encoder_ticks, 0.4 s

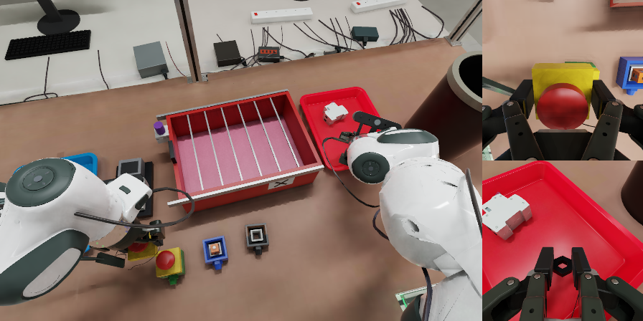R joints -89 -56 106 -148 -44 188 119, 531 -496 65, 57 -49 -66, -62 -78 3, 23. L joints -65 -5 20 -144 1 140 -47, 316 197 152, 0 0 -100, -1 -100 0, 63. Camera 143 -7 790, 47 -10 -88, -22 -98 -1
1035,1414,3252,368,1542,4186,3403,23,1312,1991,2271,407,2062,3636,1516,63

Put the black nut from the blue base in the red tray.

1002,1333,3289,392,1581,4229,3451,0,1312,1991,2271,407,2062,3636,1516,22
